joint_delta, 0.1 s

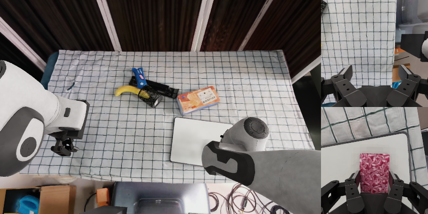R joints 0 5 -3 -161 2 166 54, 371 -275 46, 0 0 -100, -97 25 0, 52. L joints 1 -41 -1 -153 -1 112 44, 331 249 313, 0 -1 -100, -100 -2 0, 85. Camera 203 -23 857, 40 4 -92, 7 -100 -1

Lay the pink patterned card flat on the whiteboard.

R509521501506488513518460
